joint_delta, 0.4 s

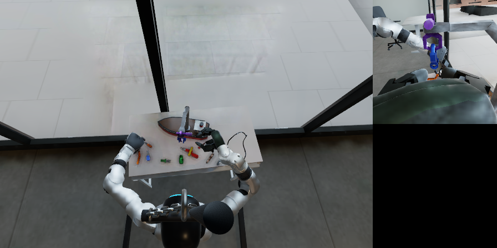R joints -56 -63 9 -20 90 70 -33, 312 -74 310, 10 98 -19, 99 -11 -7, 20, tips -29 72 131, -24 94 129, -57 44 58. L joints -77 65 -112 31 16 -5 27, 365 261 96, 9 23 -97, 70 -71 -10, 26, tips 23 60 122, 23 89 125, 50 34 46. Camera 26 -8 1100, 42 -2 -91, -2 -100 1

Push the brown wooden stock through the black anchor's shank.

R500500500500500500500506t500500500 L561439502597494488550507t500501500i500499500
